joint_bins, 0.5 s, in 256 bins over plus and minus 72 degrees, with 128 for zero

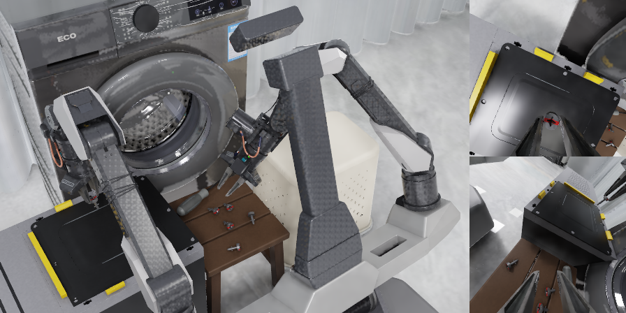R joints 47 119 -56 -21 7 -76, 279 20 424, 13 60 -79, 87 32 38, 19. L joints 1 117 -100 54 -6 -23, 397 327 474, -6 -8 -100, 42 -91 5, 17. Camera -581 575 1467, 61 -42 -67, -56 -83 0

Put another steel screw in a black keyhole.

121 142 83 187 131 75 55 144 152 76 141 129 156 0
